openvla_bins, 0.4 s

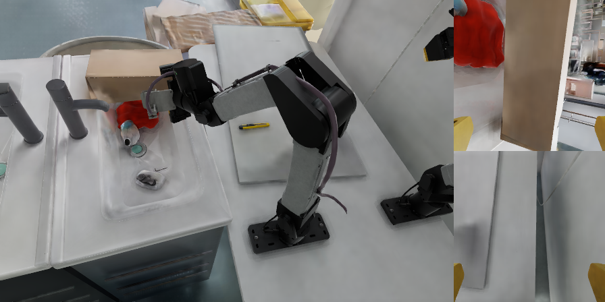R 547 -240 682, -21 15 97, 97 -12 23, 94. L -167 -170 769, -59 -33 74, -9 -88 -47, 94. Camera 663, 11 -58 -81

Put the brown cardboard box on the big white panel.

128 128 128 128 128 128 255 122 126 135 128 128 128 255
